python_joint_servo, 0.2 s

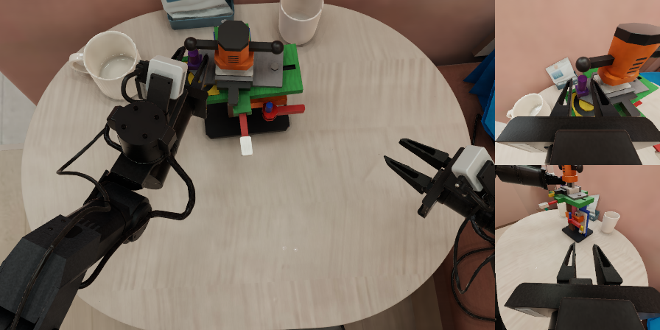R joints -2 103 -21 -68 48 -13, 359 -208 176, 65 73 -20, 75 -67 -1, 27. L joints -28 119 -65 -46 7 1, 506 83 217, 92 -35 -18, -36 -93 -1, 32. Camera 159 26 910, 26 -1 -97, -6 -100 0
right.servo_j([-0.037, 1.803, -0.366, -1.180, 0.845, -0.226])
right.gripper.move(0.027)
left.servo_j([-0.497, 2.079, -1.137, -0.804, 0.122, 0.023])
left.gripper.move(0.032)

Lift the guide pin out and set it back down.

left.servo_j([-0.495, 2.085, -1.150, -0.801, 0.116, 0.027])
